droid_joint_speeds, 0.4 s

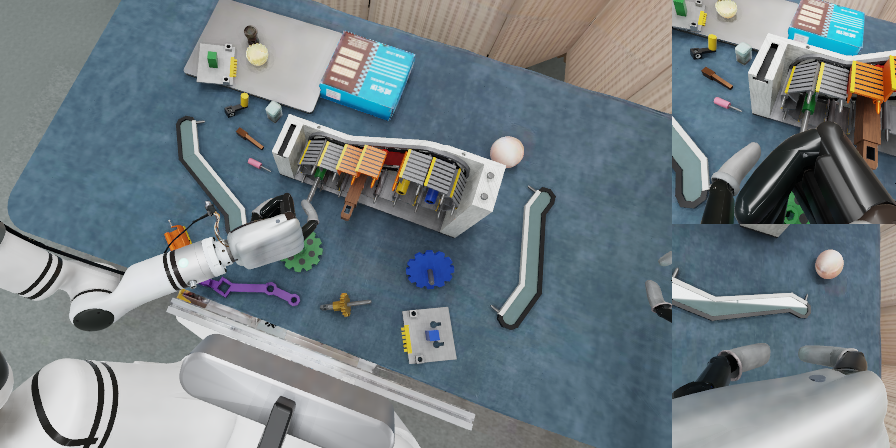R joints 17 -60 -11 -92 -78 92 4, 349 -408 218, 44 40 -80, 88 -1 47, 24, tips 3 99 121, -8 122 145, -14 81 85, -30 80 74, -46 82 66. L joints -22 -90 9 -96 109 70 -258, 292 133 127, 71 9 -69, 23 -96 12, 45, tips 9 91 129, 27 131 147, 22 86 74, 40 82 70, 57 84 62. Camera 138 -5 751, 24 8 -97, 33 -94 1

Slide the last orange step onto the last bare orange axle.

[0.00, 0.00, 0.00, 0.00, 0.00, 0.00, 0.00, 0.70, 0.000, 0.000, 0.000, 0.000, 0.000, 0.000, 0.000, 0.000, 0.000, 0.000, 0.000, 0.000, 0.000, 0.000, 0.000, 0.15, 0.20, 0.16, -0.08, -0.06, 0.14, -0.36, 0.44, 0.000, 0.000, 0.000, 0.000, 0.000, 0.000, 0.000, 0.000, 0.000, 0.000, 0.000, 0.000, 0.000, 0.000, 0.000]
